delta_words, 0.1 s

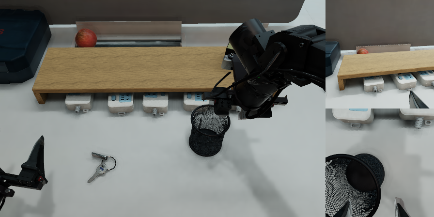R 152 479 378, -12 95 27, 99 12 2, 46. L -271 434 283, 17 -4 98, 99 2 -17, 88. Camera 607, 0 77 64, 100 0 0

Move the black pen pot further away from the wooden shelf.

R near 3 tipnear 2 close 1
